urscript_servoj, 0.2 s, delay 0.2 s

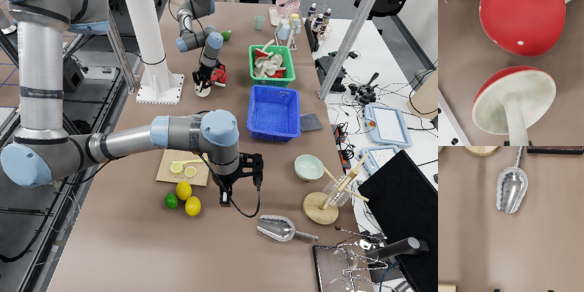R joints 101 -96 110 -107 131 -8, 434 -835 332, 10 -6 -99, -1 -100 5, 52. L joints -19 -143 -85 -91 -121 -144, 251 -85 84, -31 -13 -94, 88 -43 -23, 20. Camera 420 -1130 1011, -3 57 -82, 100 6 1
servoj([1.7579, -1.6670, 1.9276, -1.8604, 2.2949, -0.1458]) # right
rq_move(104) # right
servoj([-0.3301, -2.5015, -1.4783, -1.5797, -2.1160, -2.5132]) # left
rq_move(198) # left

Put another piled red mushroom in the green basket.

rq_move(105) # right
servoj([-0.3432, -2.5130, -1.5423, -1.5062, -2.1254, -2.5033]) # left
rq_move(255) # left
